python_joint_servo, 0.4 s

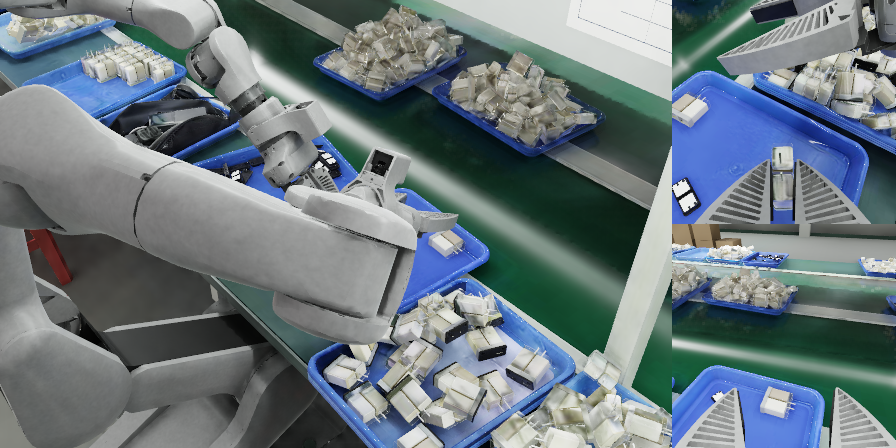R joints 26 -74 -151 -135 85 12 -45, 583 -184 167, 85 19 -50, 23 -97 2, 83. L joints 10 48 89 -112 -81 43 -2, 495 -83 115, 20 -64 -74, -90 -41 11, 19. Camera -121 -813 910, 49 59 -64, 77 -64 -1
right.servo_j([0.449, -1.285, -2.644, -2.359, 1.479, 0.207, -0.779])
right.gripper.move(0.083)
left.servo_j([0.171, 0.843, 1.554, -1.960, -1.415, 0.743, -0.037])
left.gripper.move(0.019)

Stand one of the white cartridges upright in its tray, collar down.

right.servo_j([0.452, -1.059, -2.506, -2.253, 1.873, 0.160, -0.822])
right.gripper.move(0.084)
left.servo_j([0.285, 0.829, 1.554, -2.082, -1.350, 0.755, 0.175])
left.gripper.move(0.014)
